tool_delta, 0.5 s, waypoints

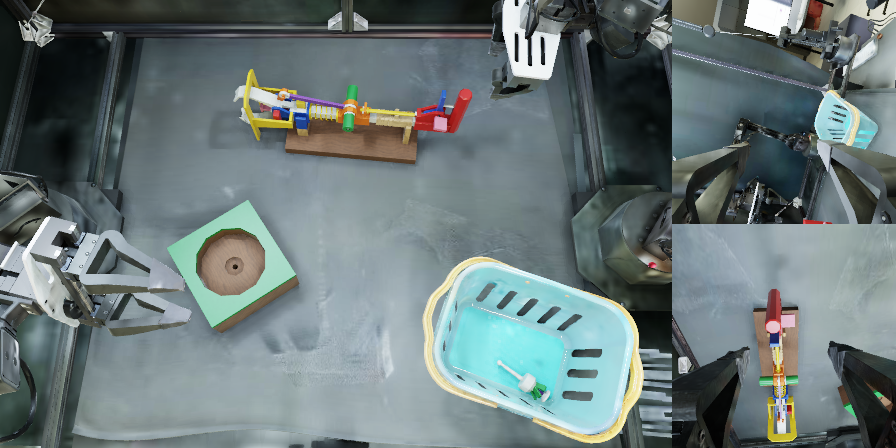R 205 619 422, -5 100 2, -12 1 -99, 60. L -155 487 91, 96 10 -27, -16 96 -23, 60. Camera 862, -2 95 32, 100 2 0

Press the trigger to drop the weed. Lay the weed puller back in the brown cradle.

done
